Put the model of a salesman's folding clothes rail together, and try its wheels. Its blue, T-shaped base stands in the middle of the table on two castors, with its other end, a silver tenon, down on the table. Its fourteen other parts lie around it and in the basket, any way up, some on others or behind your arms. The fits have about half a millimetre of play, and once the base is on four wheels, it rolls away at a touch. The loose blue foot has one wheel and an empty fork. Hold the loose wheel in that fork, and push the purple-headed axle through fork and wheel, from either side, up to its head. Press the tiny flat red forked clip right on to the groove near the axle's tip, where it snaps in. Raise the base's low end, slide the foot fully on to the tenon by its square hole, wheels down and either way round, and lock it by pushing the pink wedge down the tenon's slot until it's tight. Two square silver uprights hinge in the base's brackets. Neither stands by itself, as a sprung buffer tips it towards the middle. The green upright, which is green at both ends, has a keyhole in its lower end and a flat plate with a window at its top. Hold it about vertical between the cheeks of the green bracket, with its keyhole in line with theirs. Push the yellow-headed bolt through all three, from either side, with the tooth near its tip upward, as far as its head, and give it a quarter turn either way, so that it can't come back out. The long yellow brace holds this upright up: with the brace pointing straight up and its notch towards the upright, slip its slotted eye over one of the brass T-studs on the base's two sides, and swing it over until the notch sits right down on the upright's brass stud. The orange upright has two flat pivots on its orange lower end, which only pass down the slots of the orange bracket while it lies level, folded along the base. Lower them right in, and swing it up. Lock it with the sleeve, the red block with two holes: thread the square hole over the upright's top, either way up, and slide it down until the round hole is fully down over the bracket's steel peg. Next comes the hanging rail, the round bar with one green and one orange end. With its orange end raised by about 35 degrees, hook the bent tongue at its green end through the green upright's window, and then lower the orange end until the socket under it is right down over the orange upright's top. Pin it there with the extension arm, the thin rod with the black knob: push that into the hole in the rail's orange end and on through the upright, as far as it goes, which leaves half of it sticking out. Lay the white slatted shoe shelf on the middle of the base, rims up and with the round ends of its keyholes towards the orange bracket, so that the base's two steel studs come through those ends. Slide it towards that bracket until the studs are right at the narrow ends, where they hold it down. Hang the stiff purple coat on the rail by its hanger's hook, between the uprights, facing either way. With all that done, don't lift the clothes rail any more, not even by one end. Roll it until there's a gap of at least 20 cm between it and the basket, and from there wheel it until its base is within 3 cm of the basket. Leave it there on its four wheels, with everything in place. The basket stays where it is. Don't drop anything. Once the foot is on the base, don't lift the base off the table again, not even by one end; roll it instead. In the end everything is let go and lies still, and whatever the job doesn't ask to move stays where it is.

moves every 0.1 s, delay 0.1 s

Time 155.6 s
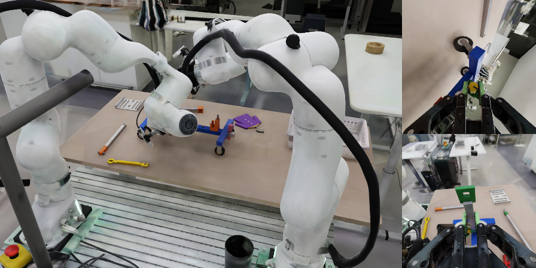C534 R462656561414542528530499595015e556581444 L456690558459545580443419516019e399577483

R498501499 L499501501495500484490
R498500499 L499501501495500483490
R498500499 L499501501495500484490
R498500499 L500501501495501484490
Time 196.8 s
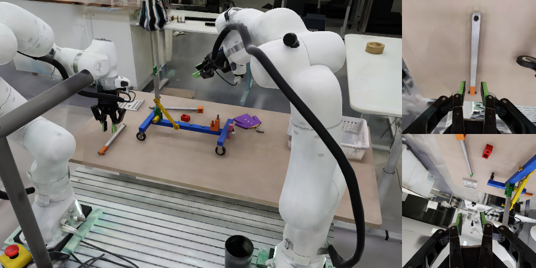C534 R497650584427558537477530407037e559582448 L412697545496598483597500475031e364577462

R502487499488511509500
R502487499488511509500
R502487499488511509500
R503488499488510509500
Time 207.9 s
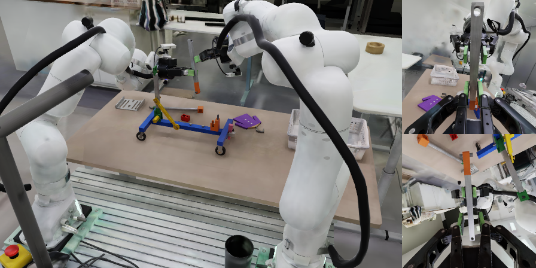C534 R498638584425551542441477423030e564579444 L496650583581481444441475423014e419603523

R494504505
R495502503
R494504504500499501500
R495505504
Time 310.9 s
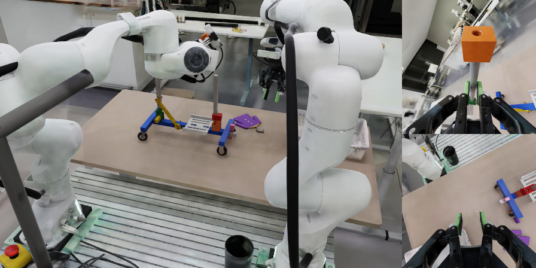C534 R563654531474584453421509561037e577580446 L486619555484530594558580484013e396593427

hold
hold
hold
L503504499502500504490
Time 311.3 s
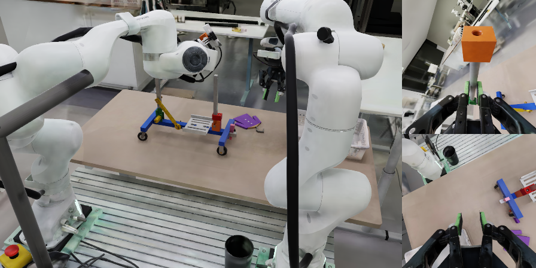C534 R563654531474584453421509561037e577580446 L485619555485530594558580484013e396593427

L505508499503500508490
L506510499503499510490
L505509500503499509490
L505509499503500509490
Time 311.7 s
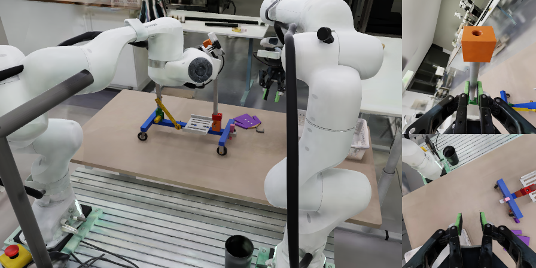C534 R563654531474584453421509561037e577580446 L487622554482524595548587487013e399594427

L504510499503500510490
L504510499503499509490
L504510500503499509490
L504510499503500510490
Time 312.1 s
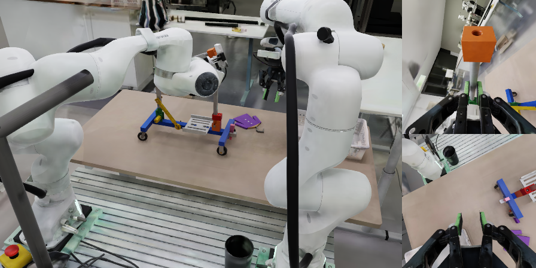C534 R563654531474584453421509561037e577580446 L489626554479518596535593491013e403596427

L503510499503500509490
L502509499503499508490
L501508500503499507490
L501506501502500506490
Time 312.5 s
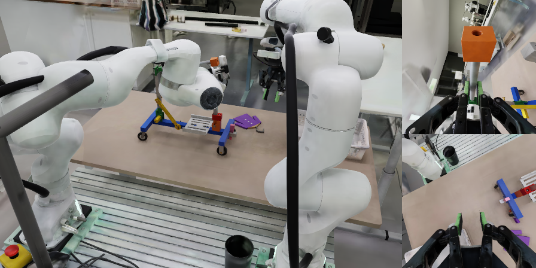C534 R563654531474584453421509561037e577580446 L490630553477511597523597494013e407598426

L501505500502500506490
L501506500502500506490
L501507500502499506490
L501505500501499504490
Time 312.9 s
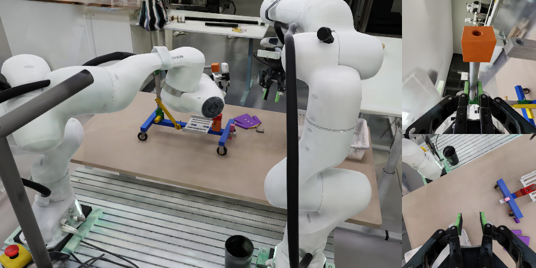C534 R563654531474584453421509561037e577580446 L490633553476507597514599497013e409600425

hold
hold
hold
hold
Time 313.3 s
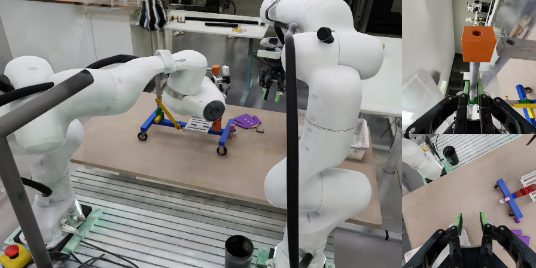C534 R563654531474584453421509561037e577580446 L490634553476505597511599497013e410601425

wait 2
L500502500501500501490
L500504500501500503490
L500505501502500503490
L500504501502500503490
L500504500502500503490
L500505500501500503490
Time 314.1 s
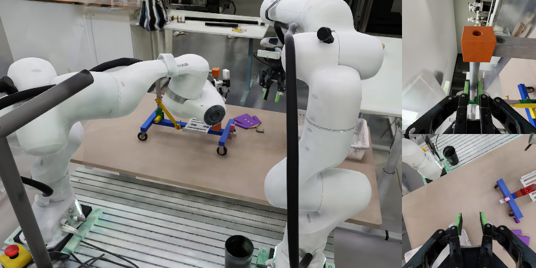C534 R563654531474584453421509561037e577580446 L491636554475503597507600499013e412602425

L500505500501500503490
L500505500501500503490
L500505500501500503490
L500506500501500503490
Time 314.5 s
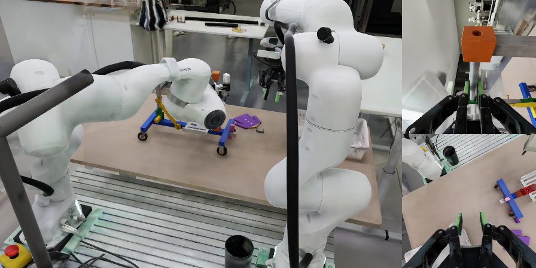C534 R563654531474584453421509561037e577580446 L491637553475500597502600500013e413603425

L500504500
L500503500
hold
hold
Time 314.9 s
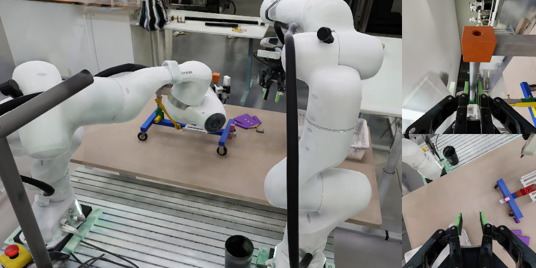C534 R563654531474584453421509561037e577580446 L491638553475499597500600501013e413603424

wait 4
R500500500500500500486 L499501500500500500518
R500499500500500500486 L500501500500500500518
R500500500500500500488 L500501500500500500517
L500498500501500501509
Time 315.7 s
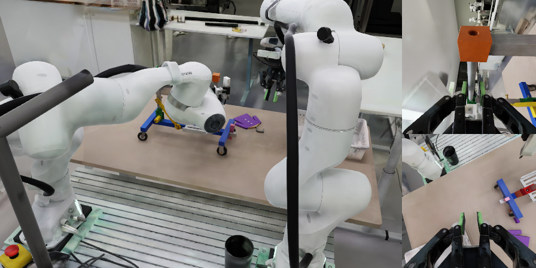C534 R563654531474584453421509561024e577580446 L491639553475499597500600501025e413604424

R504504500500506499500 L503497489500500500500
R508508501500512497500 L506498477
R511511502501517497500 L508500472498500492500
R511511501501518497500 L507502478497500486500
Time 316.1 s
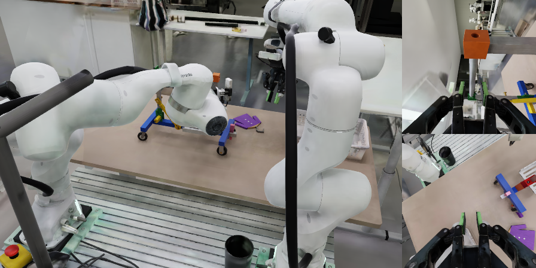C534 R566656531471585456429512570023e578579445 L493639548476500597503600500030e412604423

R511511501500519497500 L506501489495501483500
R512511501500519497500 L506502492495501482500
R511511503501519497500 L506502491495501482500
R511511502501519497500 L506502490495501483500
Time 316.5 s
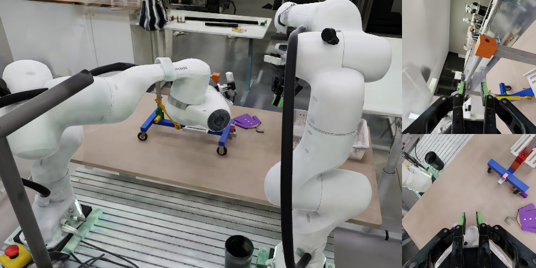C534 R571661533464587465453515587023e579578441 L496640542478512597528596495030e408602423

R511512501500518497500 L506502491495502483500
R512512502500518497500 L505502491495501482500
R512512503500519497500 L505503491495501482500
R511511502501519496500 L506503490495501482500
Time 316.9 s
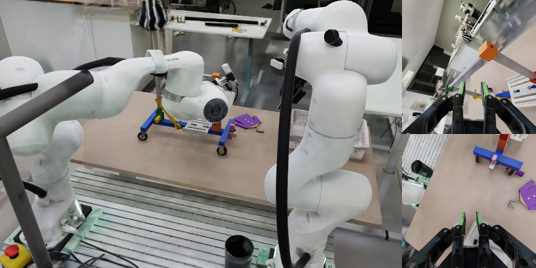C534 R577666534460588475479518596023e580577437 L499641538484523596553584488030e404600423

R511511501501519496500 L506503491495502482500
R511511501501519496500 L505503491495502483500
R512511501500519497500 L505503491495501483500
R512511502500518497500 L505502491495501482500
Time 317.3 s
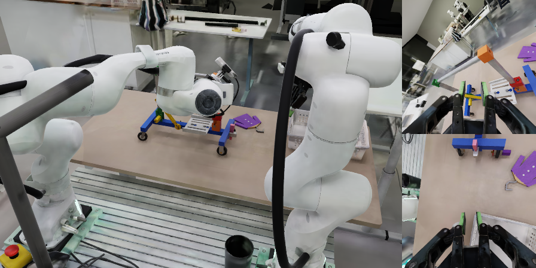C534 R582670535460591487509518598023e580576432 L502642534494533594573566482030e399599422

R512511503500518497500 L506502491495501482500e489504493
R512511502501519496500 L505502491495502482500e489506491
R512512501501519496500 L505502491496501483500
R512512501501519496500 L505502490496501483500
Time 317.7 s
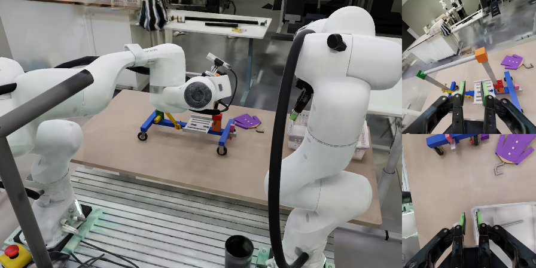C534 R588675536463593498537517591023e579575429 L505642531505540592588542477030e395599420

R512511502500519497500 L506502491495501482500
R513511502500518497500 L506502491495502482500
R512511502500518496500 L506504495496502483500
R512511502500519496500 L507504498496501483500
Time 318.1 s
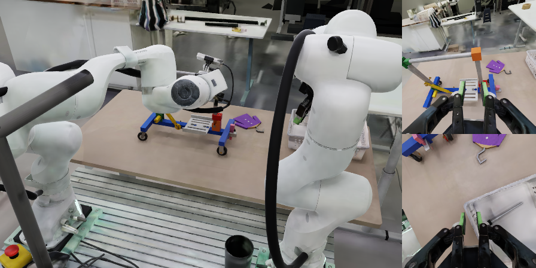C534 R593680537468594507562515577023e579575426 L508643527518543589595515473030e392601418

R512511501500519496500 L509507513497501488500
R513511501500518496500 L511509526498501493500
R514512501500518495500 L512511533499500496500
R513511502500519495500 L512511530e531502509
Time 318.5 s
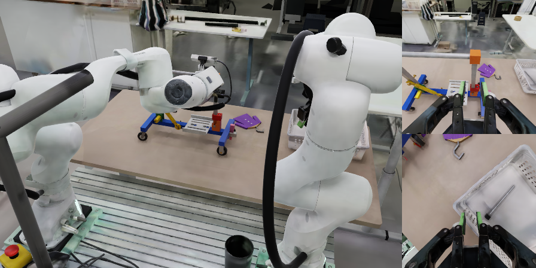C534 R599685538476596515582512557023e578575425 L511646533526543587596499472030e395602417

R513511502500519496500 L507505514
R513511501500518496500 L503501502
R514511501500518495500 L500499496
R513512502500518495500 L498500498
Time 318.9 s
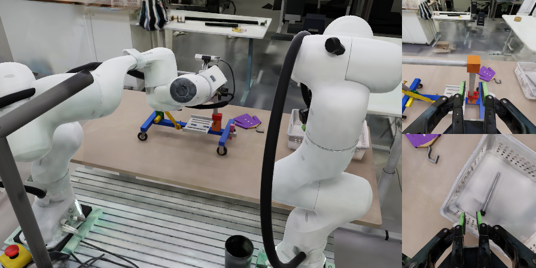C534 R604689539486597520595507531023e578575425 L514648539526542587596498472030e402602420

R508507502500511497500
R508506501500509498500
R508505501500510498500
R508507501500510497500
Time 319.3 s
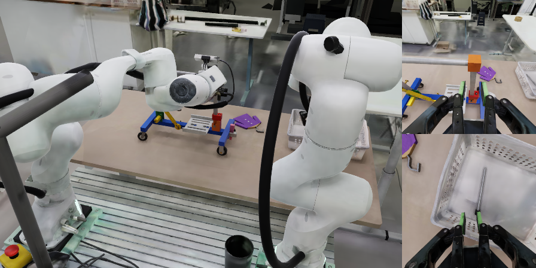C534 R608692540494597522599504513023e578575426 L514648539526542587596498472030e402602419

R505506501500507498500
R506504501500506498500
R506504501500507498500
R506505501500508498500
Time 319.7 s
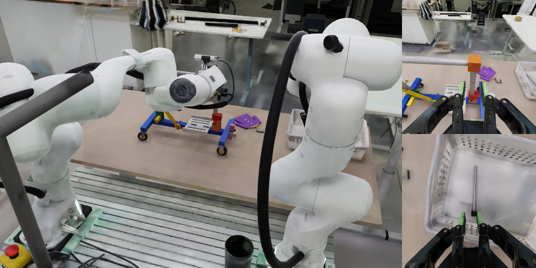C534 R611694540498598522600501501023e578575428 L514648539526542587596498472030e402602419

R505505501500507498500
R504503500500504499500
hold
hold
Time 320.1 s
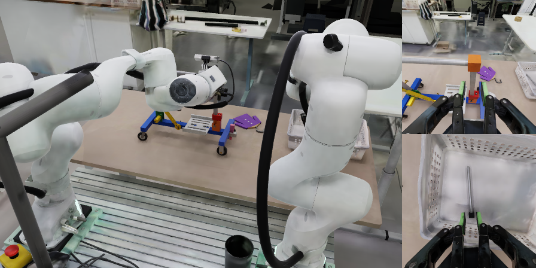C534 R612696541502598522600500493023e578575429 L514648539526542587596498472030e402602419

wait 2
R500509502 L502506506
R500517503 L503511511
R500516503 L503510511
R501512503 L503507508
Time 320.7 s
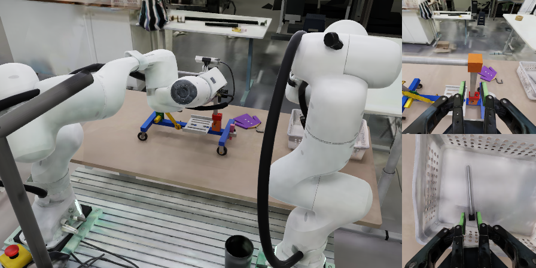C534 R612700541502598522600500493023e579576432 L514651542526543587596498472030e405603420

R500508502 L503505505
R500511502 L502506506
R500511503500499499500 L502504507
R500506502 L502503504
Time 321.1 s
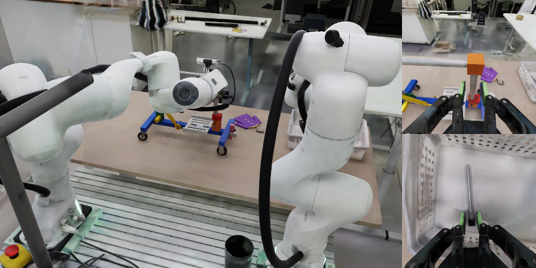C534 R612704542502598522600500493023e581577436 L515653545526543587596498472030e408603421

R500505501 L502503503
R501506501 L502503505
R501508502 L502502506
R501507502 L502502505
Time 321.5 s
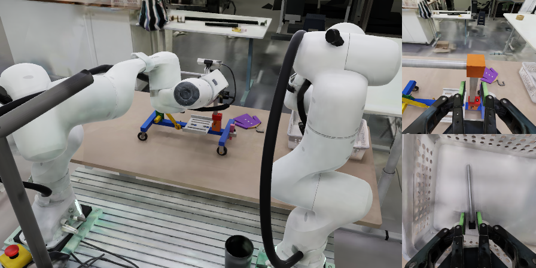C534 R612707542502598522600499494023e581577437 L516654546526543587596498472030e410604422

R501503502 L501501502
hold
hold
hold
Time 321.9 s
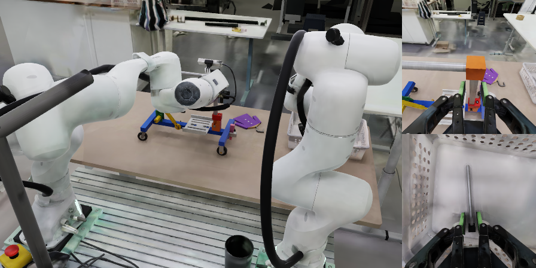C534 R613708543502597522600499494023e582577439 L516655547526542587596498472030e411604422

hold
R500500500500500500478 L500500500500500501470
R500499500500500500478 L500500500500500501470
R500499500500500500480 L500500500500500500473
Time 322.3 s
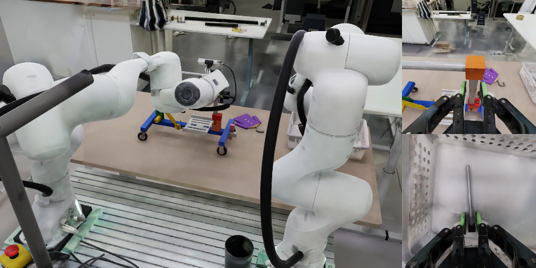C534 R613708543502598522600499494016e582577439 L516655547526543587596499472023e411604423

R500500500500500500489 L499500500500500500482
R500500500500500500493 L499501500500500500486
R500500500500500500493 L499501500500500500486
R500500500500500500494 L500501500500500500486
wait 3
R500488499
R499476498
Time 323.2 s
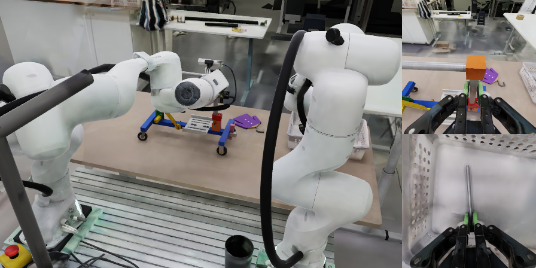C534 R613708543502598522600499494007e581577438 L516655547526543587596499472015e411603423

R494459497499498502493
R490453497498496503494
R486449498497494505493
R486449498497494505494
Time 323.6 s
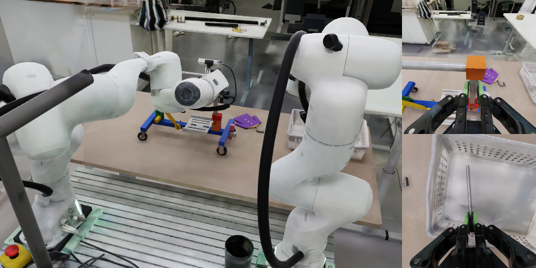C534 R610691542499598521600501498007e578575428 L516655547526543587596499472015e411603423

R485448498497494506494
R485448499497494506494
R485448498496494506494
R485448499496494505494
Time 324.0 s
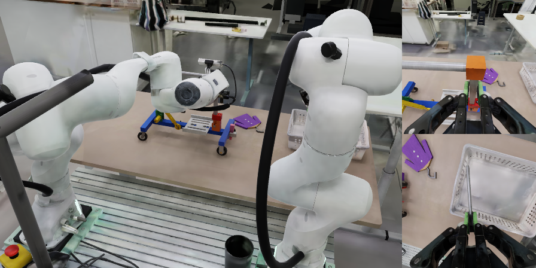C534 R604669542491598516599509506007e575575421 L516655547526543587596499472015e411603423

R485447499497493505494
R484447499497493505493
R483449498496492507493
R480450498495490508494
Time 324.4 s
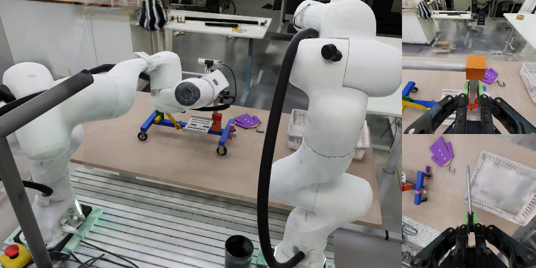C534 R598647541483598509598516515007e575575420 L516655547526543587596499472015e411603423

R479462500494488510494
R478472500493487511494
R478483500493486512494
R479487500493486511493
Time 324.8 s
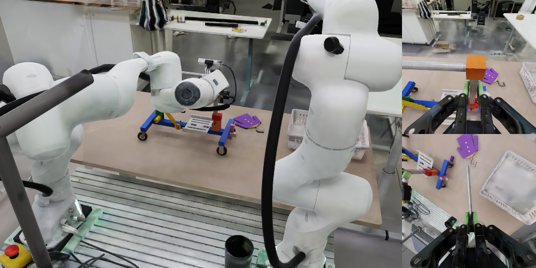C534 R589632539469595496590531530007e578575427 L516655547526543587596499472015e411603423

R479491499493486511494
R479494499493486511494
R480497500493486511494
R480497500493486511494
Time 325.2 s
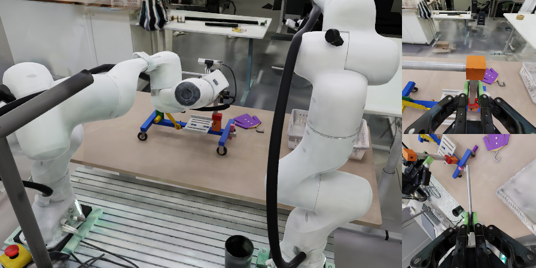C534 R580630538457588478576548543007e581578439 L516655547526543587596499472015e411603423

R479498499493486511494
R480497499494486512494
R479499499494486512494
R478500499493487511494
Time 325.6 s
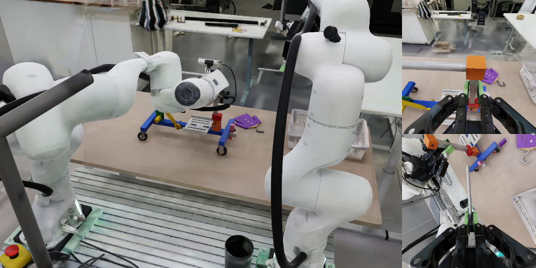C534 R572630537450577460557564551007e584582451 L516655547526543587596499472015e411603423

R475503499493486511493
R473504500494486511494
R472507499494487511493
R472508499494487511494
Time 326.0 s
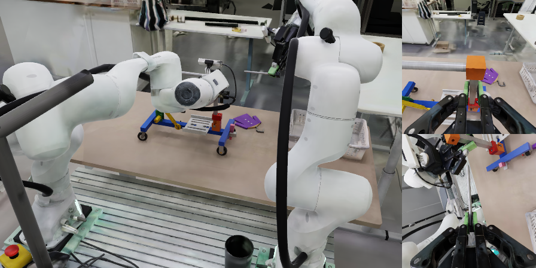C534 R561632536449564442536577553007e585588463 L516655547526543587596499472015e411603423

R483504499496492507493
R486503501497494505494
R485501499498494505493
R482505500497493506493
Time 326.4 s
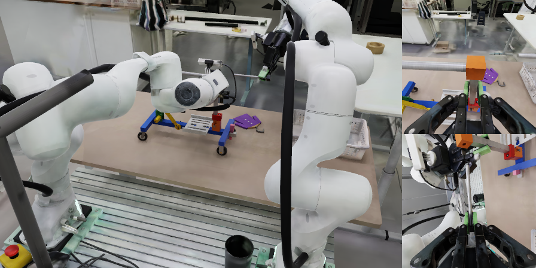C534 R553635535451555432522583551007e585593470 L516655547526543587596499472015e411603423

R486506502498495505493
R492502502499498503493
R493499502
R491500502
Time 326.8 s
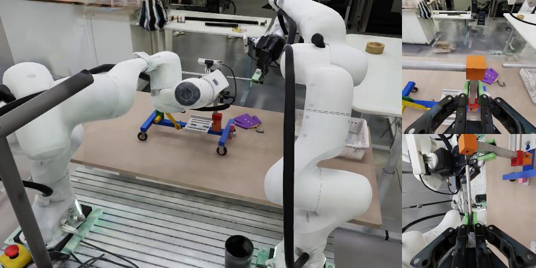C534 R548637536453551428515585550007e584597474 L516655547526543587596499472015e411603423

R492502502
R493503502
R493503502
R493501502500499502494
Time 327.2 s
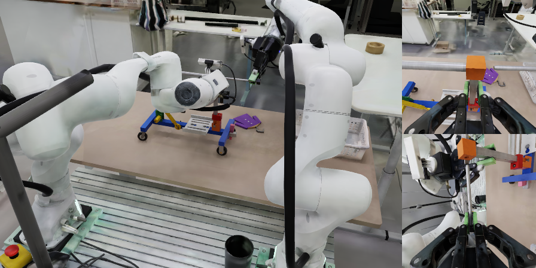C534 R546638536453551428515585550007e583597474 L516655547526543587596499472015e411603423

R495500502
R498499501
hold
R500498500
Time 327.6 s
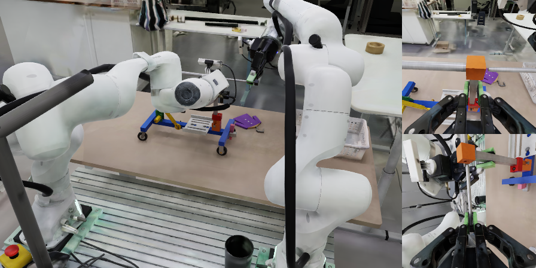C534 R544639537453550427514585550007e582598475 L516655547526543587596499472015e411603423

R500498500
R500498500
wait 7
R497500501
R494500502
R494500502
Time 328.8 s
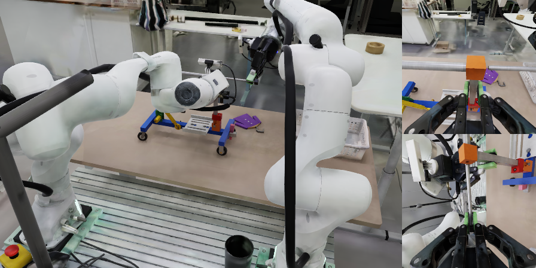C534 R544638537453550427513585550007e582598475 L516655547526543587596499472015e411603423

R494501502
R494501503
R494501503
R492500503
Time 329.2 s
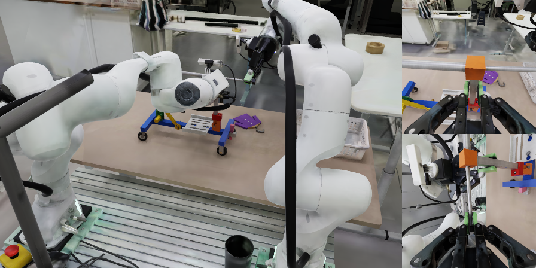C534 R542639537453550427513585550007e582598475 L516655547526543587596499472015e411603423

R493500503
R494500502
R494500502
R493499502
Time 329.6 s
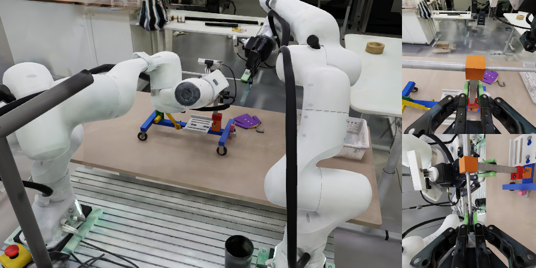C534 R539639538453550427513585550007e581598476 L516655547526543587596499472015e411603423

R493500502
R493500502
R493500502
R494500502
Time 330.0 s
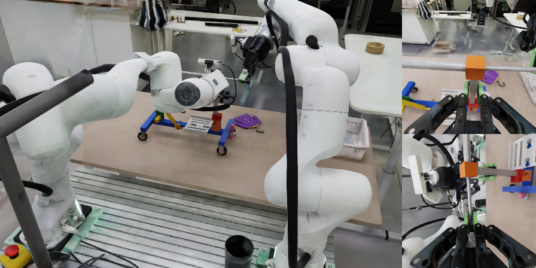C534 R537639539453550427513585550007e581599476 L516655547526543587596499472015e411603423

R493500502500501500494
R493499502
R494500502
R493500502
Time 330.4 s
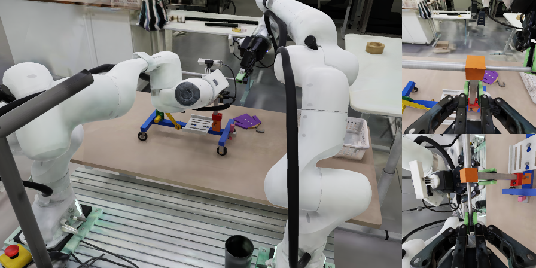C534 R535639539452550428513585550007e580599477 L516655547526543587596499472015e411603423

R493500502
R493500502
R494499502
R494499502
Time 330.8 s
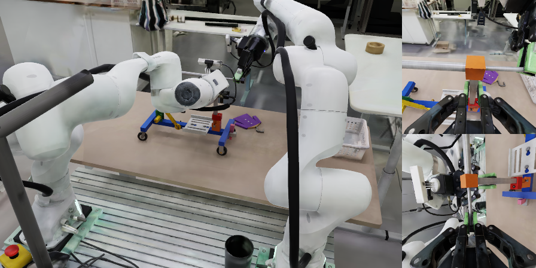C534 R532639540452550428514585550007e579599477 L516655547526543587596499472015e411603423

R494500502
R493500503
R492500503
R493500502
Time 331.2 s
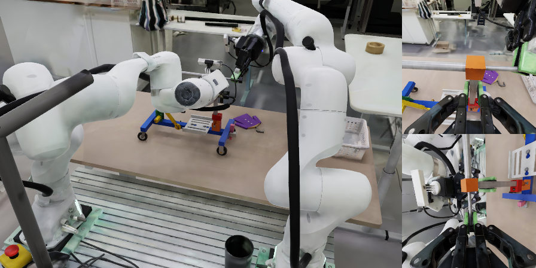C534 R530639540452550428513585550007e579600478 L516655547526543587596499472015e411603423

R493500502
R494499502
R494500502
R493500502
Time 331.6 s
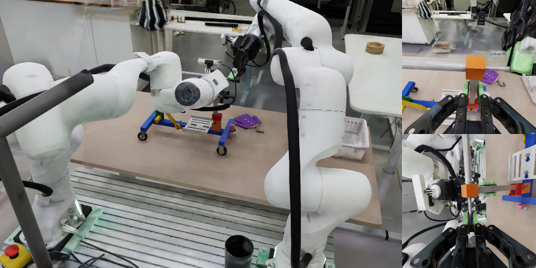C534 R528639541452550428514585550007e578601478 L516655547526543587596499472015e411603423

R493500502
R493500502
R500500500
R500500500
